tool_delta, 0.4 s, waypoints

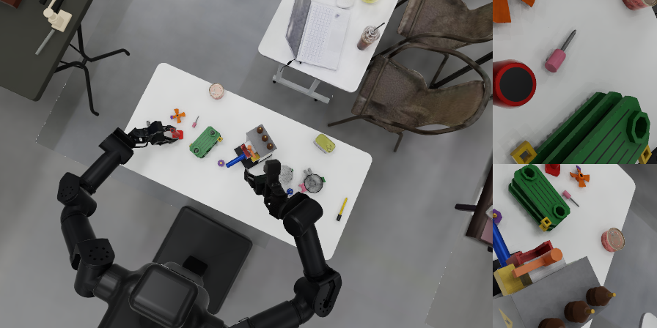R 37 1078 81, -32 74 59, 95 26 18, 69. L -352 1341 276, 68 70 20, 29 -1 -96, 44. Camera 1383, 0 100 10, 100 0 0

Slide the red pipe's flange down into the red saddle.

R500500500500500500501 L502500506500500500468
